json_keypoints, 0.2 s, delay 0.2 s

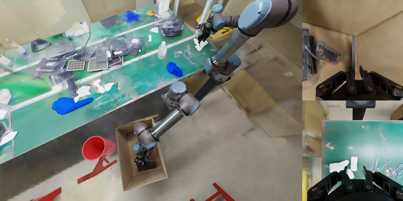R 392 -303 873, 0 0 -100, 0 100 0, 55. L -392 784 188, -61 5 -79, -76 24 60, 30. Camera -263 629 1728, 34 -17 -93, -46 -89 0
{"right": {"points": [391.9, -302.7, 993.5, 392.2, -340.6, 873.6, 392.3, -265.3, 873.4]}, "left": {"points": [-318.4, 777.5, 282.7, -411.0, 789.5, 203.2, -372.7, 777.5, 172.7]}}

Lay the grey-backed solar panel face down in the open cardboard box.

{"right": {"points": [391.9, -302.7, 993.5, 392.2, -340.6, 873.6, 392.2, -265.3, 873.4]}, "left": {"points": [-309.0, 776.2, 301.4, -401.4, 788.5, 221.7, -363.2, 776.5, 191.4]}}
